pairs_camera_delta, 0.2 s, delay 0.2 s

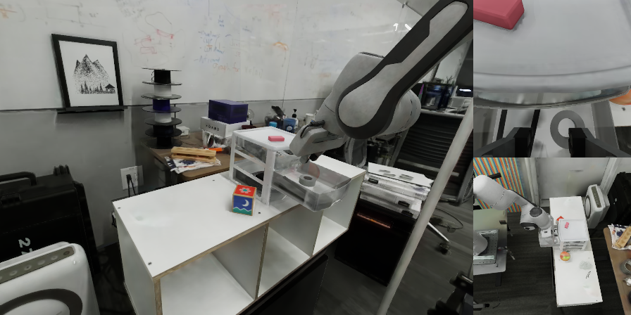R 204 2 643, -29 74 60, 80 -15 58, 29. Camera 668, 7 -93 -37

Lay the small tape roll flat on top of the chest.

position x=-6 y=+42 z=+19 rotation rx=+0.9 ry=-0.4 rz=+0.0 grip=+2
